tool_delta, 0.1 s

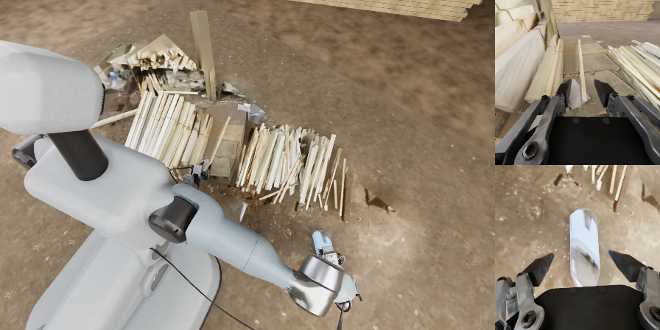R 352 1177 218, 13 86 50, 97 -21 12, 101. L -225 1157 695, 26 37 89, 96 0 -28, 44. Camera 1290, 0 86 51, 100 0 0

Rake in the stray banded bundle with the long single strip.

R489508499500498500501 L499501501500502500499
